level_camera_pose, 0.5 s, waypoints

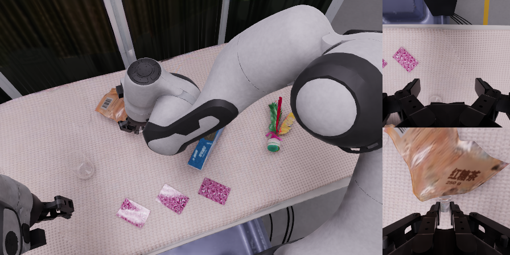R -158 825 398, -19 98 7, 91 14 40, 15. L -316 673 99, 0 100 0, -94 0 -35, 85. Camera 893, 0 90 44, 100 0 0
R461706349481598507591514540015 L421668275500600500406500465085

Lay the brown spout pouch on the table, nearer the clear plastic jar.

R449717346477597509590518540000 L421668275500600500406500466085
